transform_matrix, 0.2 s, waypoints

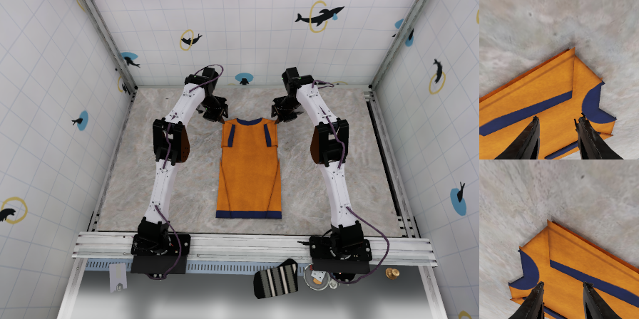R 516 -106 61, 11 37 -92, -86 -42 -28, 29. L 512 112 67, 10 -35 -93, 88 -40 25, 28. Camera -184 -4 949, 49 4 -87, 3 -100 -3
right matrix: 0.493 -0.863 0.112 0.516 -0.826 -0.424 0.371 -0.106 -0.273 -0.275 -0.922 0.061; gripper: 0.029
left matrix: 0.456 0.884 0.101 0.512 0.848 -0.397 -0.352 0.112 -0.271 0.246 -0.931 0.067; gripper: 0.028

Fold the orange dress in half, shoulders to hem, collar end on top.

right matrix: 0.496 -0.860 0.119 0.516 -0.827 -0.427 0.367 -0.107 -0.265 -0.280 -0.923 0.064
left matrix: 0.459 0.883 0.101 0.511 0.847 -0.401 -0.349 0.113 -0.268 0.245 -0.932 0.064; gripper: 0.029
